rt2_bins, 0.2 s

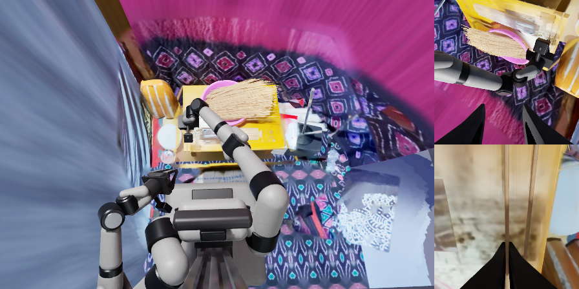R 468 119 12, 0 -1 -100, -3 100 -1, 3. L 171 148 332, 64 -45 -62, 12 86 -50, 35. Camera -5 -4 1196, 31 -1 -95, -1 -100 1

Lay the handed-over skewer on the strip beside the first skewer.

0 127 127 127 127 129 128 205 128 128 128 128 128 128 153
